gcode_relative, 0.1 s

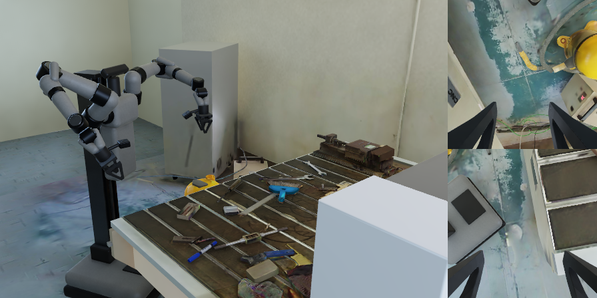R 293 -380 155, 31 39 -87, 77 -64 -1, 74. L 374 267 158, 0 0 -100, -70 71 0, 48. Base. Camera 1246 -1660 822, -34 87 -34, 93 37 0

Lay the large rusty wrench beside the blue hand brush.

T1 G91 G1 X0.0 Y0.0 Z0.0 A0.0 B0.0 C0.0 S74.6
T2 G91 G1 X0.0 Y0.0 Z0.0 A0.0 B0.0 C0.0 S48.6
M100 (base) 4.9 0.1 0.1
